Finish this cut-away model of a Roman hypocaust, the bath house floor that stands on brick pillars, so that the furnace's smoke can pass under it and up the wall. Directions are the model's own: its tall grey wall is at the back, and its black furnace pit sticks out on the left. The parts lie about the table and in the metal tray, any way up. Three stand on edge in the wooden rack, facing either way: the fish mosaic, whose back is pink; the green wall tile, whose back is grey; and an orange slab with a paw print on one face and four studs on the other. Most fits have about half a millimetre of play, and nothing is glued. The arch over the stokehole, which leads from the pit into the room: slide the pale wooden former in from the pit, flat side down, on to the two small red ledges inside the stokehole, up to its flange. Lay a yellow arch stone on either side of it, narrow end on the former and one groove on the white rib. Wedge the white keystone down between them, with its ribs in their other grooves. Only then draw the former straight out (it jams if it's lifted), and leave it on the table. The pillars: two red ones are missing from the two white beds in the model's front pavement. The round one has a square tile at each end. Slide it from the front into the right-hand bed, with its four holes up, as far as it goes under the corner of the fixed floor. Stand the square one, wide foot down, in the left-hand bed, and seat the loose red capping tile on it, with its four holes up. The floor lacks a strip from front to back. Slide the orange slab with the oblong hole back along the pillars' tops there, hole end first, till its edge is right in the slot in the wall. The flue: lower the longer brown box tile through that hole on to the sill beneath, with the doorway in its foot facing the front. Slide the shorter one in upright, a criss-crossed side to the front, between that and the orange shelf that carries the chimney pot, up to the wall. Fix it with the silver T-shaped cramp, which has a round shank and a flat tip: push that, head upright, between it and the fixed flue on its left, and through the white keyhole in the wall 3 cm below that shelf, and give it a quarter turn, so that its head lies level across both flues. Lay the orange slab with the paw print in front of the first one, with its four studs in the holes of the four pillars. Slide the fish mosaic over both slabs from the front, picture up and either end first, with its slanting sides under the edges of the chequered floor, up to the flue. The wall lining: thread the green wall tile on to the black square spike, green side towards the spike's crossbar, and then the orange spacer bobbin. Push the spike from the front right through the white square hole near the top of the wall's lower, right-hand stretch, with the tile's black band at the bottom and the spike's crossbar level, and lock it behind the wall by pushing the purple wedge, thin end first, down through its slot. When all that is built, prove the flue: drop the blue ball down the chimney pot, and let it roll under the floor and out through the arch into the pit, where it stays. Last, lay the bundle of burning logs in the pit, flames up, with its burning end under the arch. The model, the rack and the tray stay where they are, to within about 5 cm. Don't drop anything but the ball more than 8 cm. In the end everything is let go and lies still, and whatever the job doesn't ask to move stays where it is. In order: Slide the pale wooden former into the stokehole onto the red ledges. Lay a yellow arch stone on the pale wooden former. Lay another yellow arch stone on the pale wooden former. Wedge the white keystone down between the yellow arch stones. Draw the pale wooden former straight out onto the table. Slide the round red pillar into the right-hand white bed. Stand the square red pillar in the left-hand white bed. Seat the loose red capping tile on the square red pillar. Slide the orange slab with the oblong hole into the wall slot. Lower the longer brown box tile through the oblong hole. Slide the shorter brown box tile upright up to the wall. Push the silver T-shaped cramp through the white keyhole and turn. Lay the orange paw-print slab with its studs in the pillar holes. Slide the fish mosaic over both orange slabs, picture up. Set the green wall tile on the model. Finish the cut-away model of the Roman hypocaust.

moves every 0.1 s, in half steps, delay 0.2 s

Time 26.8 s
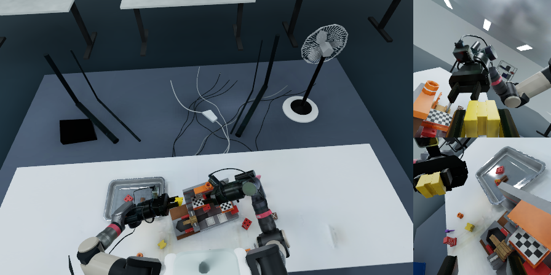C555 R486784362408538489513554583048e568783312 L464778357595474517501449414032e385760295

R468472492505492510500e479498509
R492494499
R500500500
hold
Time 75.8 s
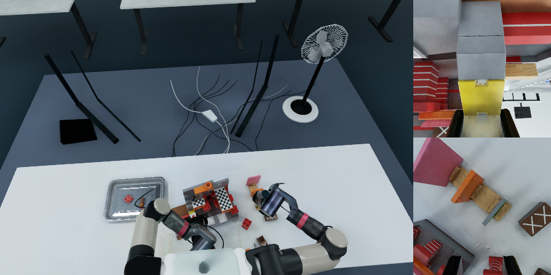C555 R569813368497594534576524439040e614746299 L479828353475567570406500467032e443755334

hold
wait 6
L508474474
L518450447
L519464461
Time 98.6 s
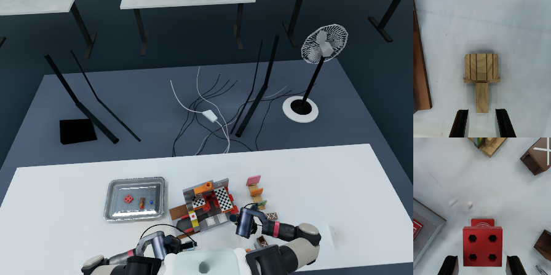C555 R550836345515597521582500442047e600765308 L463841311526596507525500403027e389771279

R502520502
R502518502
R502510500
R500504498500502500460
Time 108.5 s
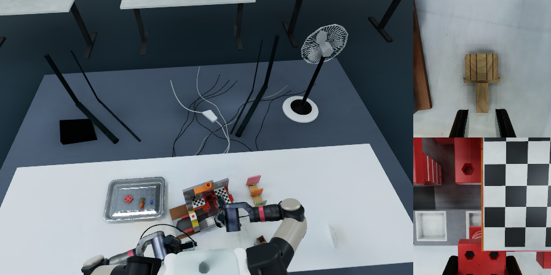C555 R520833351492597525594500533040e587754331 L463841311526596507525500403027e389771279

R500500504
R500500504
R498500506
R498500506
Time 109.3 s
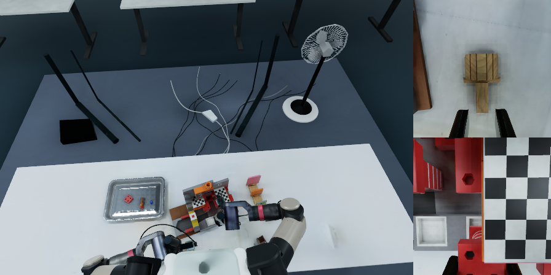C555 R519833353492597525594500533040e586754332 L463841311526596507525500403027e389771279

R498500506
R500500504
R500500504
R500500504
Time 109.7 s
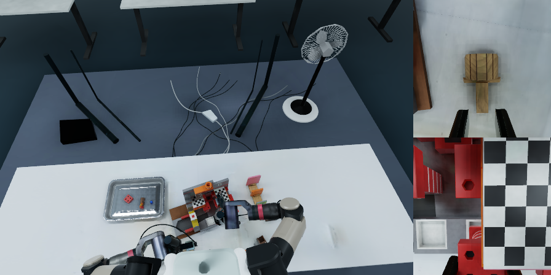C555 R519833354492597525594500533040e586754332 L463841311526596507525500403027e389771279

R498500506
R498500506
R500500506
R500500506
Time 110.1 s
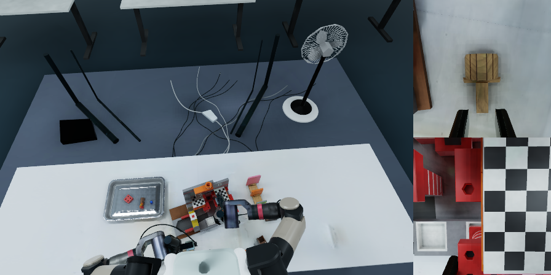C555 R519833355492597525594500533040e586754332 L463841311526596507525500403027e389771279

R500500506
R500500506
R500500506
R498500506
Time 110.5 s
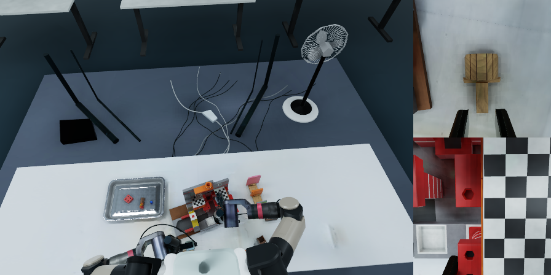C555 R518833356492597525594500533040e585754332 L463841311526596507525500403027e389771279

R500500500
hold
hold
hold
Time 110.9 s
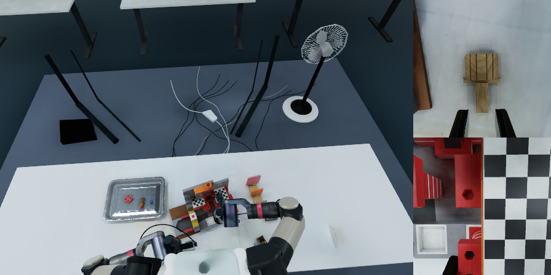C555 R518833356492597524594500533040e585754333 L463841311526596507525500403027e389771279

hold
R500500500500500500514
R500500500498500500507
R500500500498500500506
hold
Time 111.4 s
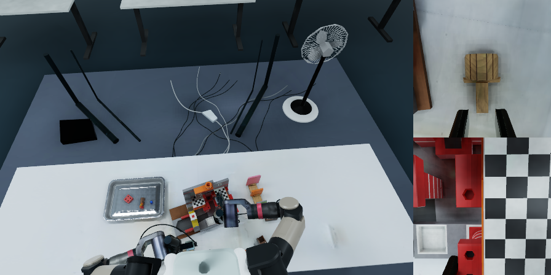C555 R518833355492597524594500533046e585754333 L463841311526596507525500403027e389771279

hold
hold
hold
hold
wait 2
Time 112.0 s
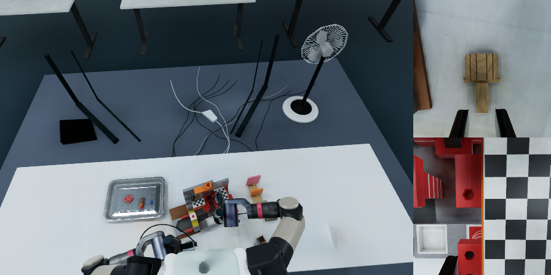C555 R518833355492597524594500533046e586752333 L463841311526596507525500403027e389771279

R503464492
R507426482
R505444490
R502484498
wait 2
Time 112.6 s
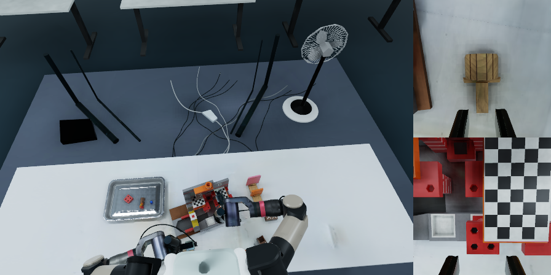C555 R519824353491597524594500534046e588749333 L463841311526596507525500403027e389771279

L498500498500498500500e498498500
L494500496496492502500e498496504
L489498491488484503500e497494510
L485496491484478505500e497492516
L478494492481472509500e495490520
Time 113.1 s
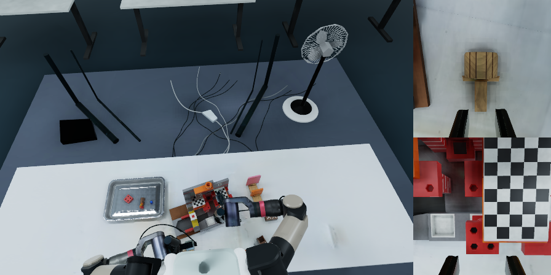C555 R519824353492597524594500533046e588749333 L462841309525597504530496405027e388770280

L473492488479466511500e494486524
L469490486477462512500e492484526
L467486484475458516500e494482530
L467482484475456518500e496482532
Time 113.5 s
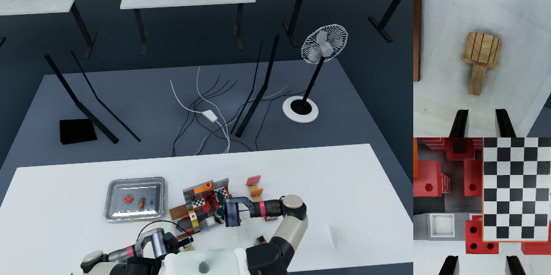C555 R519824353492597524594500533046e588749333 L457840306519598494554484417027e387768284

L463478483475456520500e494480530
L461476483476456524500e494480530
L463474487480458527500e496480528
L465474488482460525500e496480526
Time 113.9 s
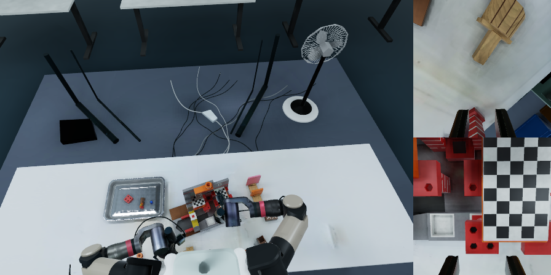C555 R519824353492597524594500533046e588749333 L450835302508597479580481443027e386764290

L465472488482462525500e494478522
L467472488486466523500e495480520
L472476492488472521500e497482518
L476478492491478519500e499486516
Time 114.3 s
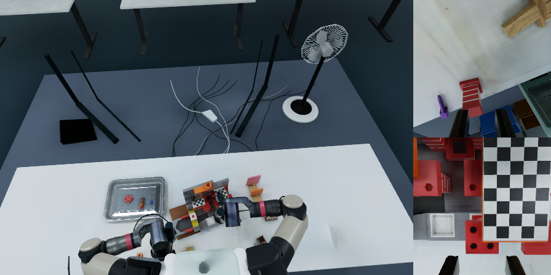C555 R519824353492597524594500533046e588749333 L443830299499595468595491470027e385760294

L482484497495482516500e499490512
L490490497497490508500e498492506
L496496500e498496502
hold
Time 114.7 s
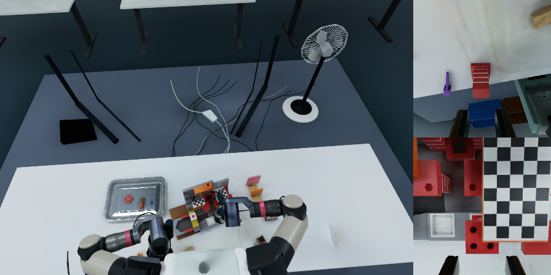C555 R519824353492597524594500533046e588749333 L440826298494593463599499483027e385758296

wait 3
L496520494e500506494
L495554480e503516482
L496564470e504520478
L498534478e503512488
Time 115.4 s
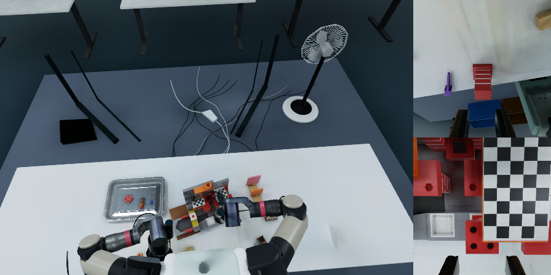C555 R519824353492597524594500533046e588749333 L439831297494593463599500483027e385759296

L501508492
hold
hold
hold
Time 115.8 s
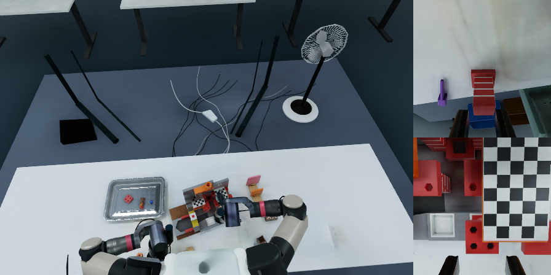C555 R519824353492597524594500533046e588749333 L439835294493592462599500483027e385761294

L502502498500500500516
L502502498500500500516
L500500498500500500509
hold
hold
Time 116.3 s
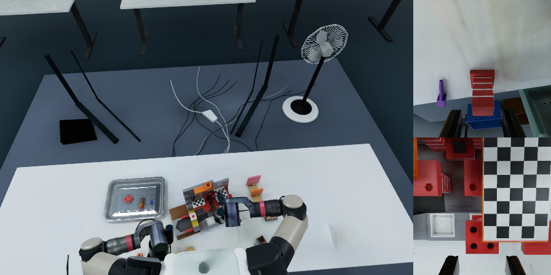C555 R519824353492597524594500533046e588749333 L439835294494592462599500483042e385761294

hold
L500508498
L500514494
L501518492
L501518492
L499518492
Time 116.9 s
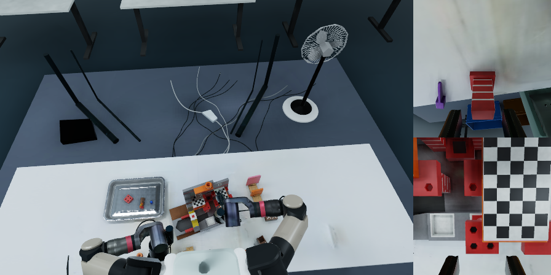C555 R519824353492597524594500533046e588749333 L439838293493593463599500483042e386761293

L499518492498502500500e504502506
L501518492e504502506
L500516494
L500518494
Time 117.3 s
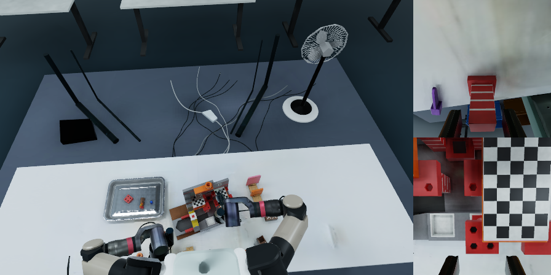C555 R519824353492597524594500533046e588749333 L439841291493592462598500483042e386763293

L499518492500502500500
L499518490
L499518490
L500512494
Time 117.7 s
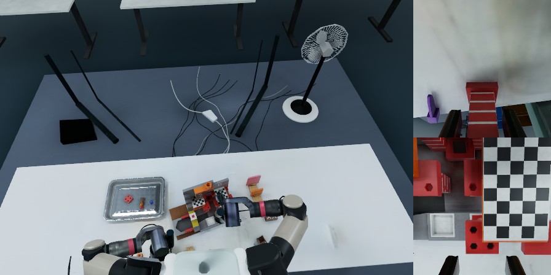C555 R519824353492597524594500533046e588749333 L439845290493592463598500482042e387764292

L500504498498502500460
L500500500498502500460
L500500500500500500472
L500500500500500500475
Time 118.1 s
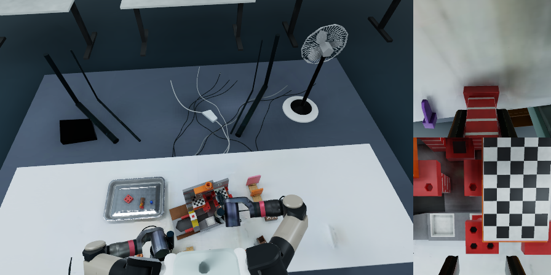C555 R519824353492597524594500533046e588749333 L439846289493592462598500481026e387764292

L500500500500500500475
L500500500500500500475
L500492500
L500484500
L500480502
L500480504
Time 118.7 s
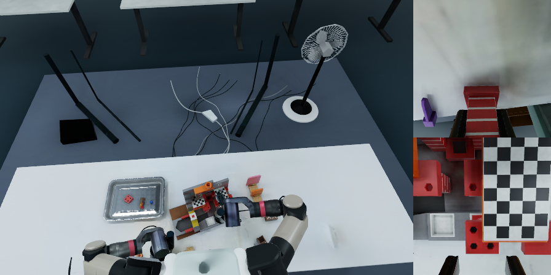C555 R519824353492597524594500533046e588749333 L439845289493592462598500481026e387764292

L500480504
L500480504
L500478502
L498482502
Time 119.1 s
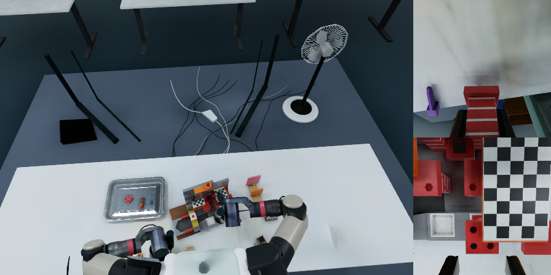C555 R519824353492597524594500533046e588749333 L439841289493592462598500481026e386762292

L498492502
hold
hold
hold
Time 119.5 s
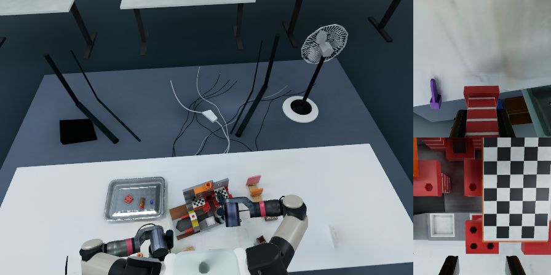C555 R519824353492597524594500533046e588748334 L439839289493592462598500481026e385761292

R500470500
R502440500
R500452506
R500484506
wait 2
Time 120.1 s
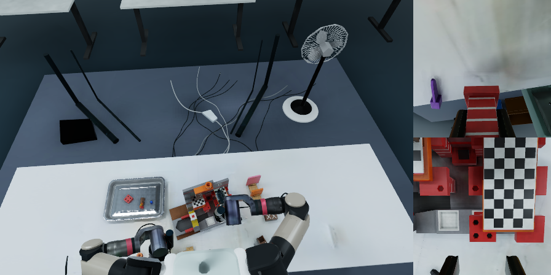C555 R519817353492597524594500533046e589745334 L439839289493592462598500481026e385761292

R504500504e502500498
R510500507500506504500e513506489
R519500513497514508500e528514476
R531500518495520512500e539518463
R546502525497526512500e548518451
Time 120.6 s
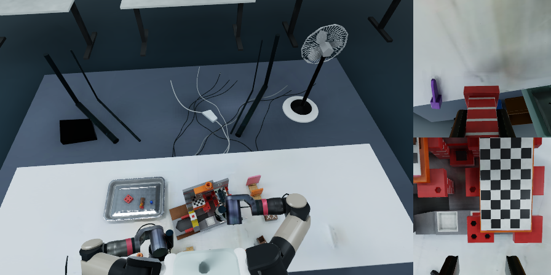C555 R521817354490597523596503530046e592747331 L439839289493592462598500481026e385761292

R564502529499530512500e552514441
R580500532499530510500e557508434
R596498533502532506500e555502430
R608496532504532502500e553494430
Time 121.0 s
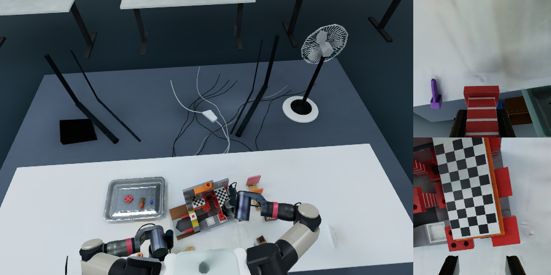C555 R533817360486596524599511511046e601749321 L439839289493592462598500481026e385761292

R614494526506528498500e549486431
R613490522506524496500e543480435
R603488515506520494500e534478444
R587486512506516494500e527478456
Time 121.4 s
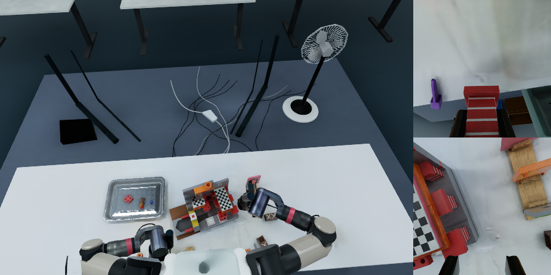C555 R554815366492595530599511492046e610747308 L439839289493592462598500481026e385761292

R566488509504512494500e518480467
R540492505502506496500e511488481
R516498501e505494490
R506500500
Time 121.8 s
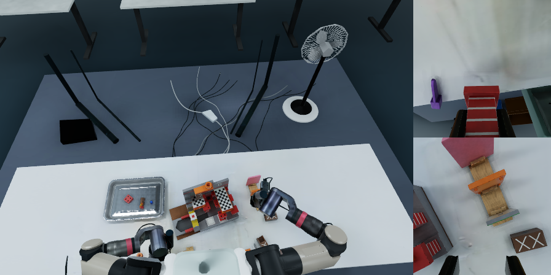C555 R568813367498594534598508484046e614744301 L439839289493592462598500481026e385761292

hold
hold
hold
hold
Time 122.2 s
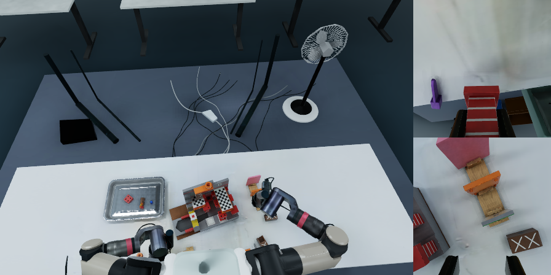C555 R569813367498594534598508484046e615743300 L439839289493592462598500481026e385761293

L504498504500504498490e504502504
L513496517502512494490e507504515
L530494532503522488490e516506529
L543490545505534484490e525508544
L552484558507544480490e532506554
L562478566510552479490e538502563
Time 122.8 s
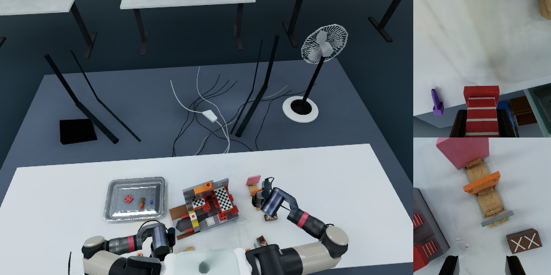C555 R569813368498594534598508484046e615743300 L444837295494594466594494466026e388762298

L567472571512560479490e547496571
L573464573512566479490e553488578
L575456573511572481490e559480580
L575452569513574483490e565472579
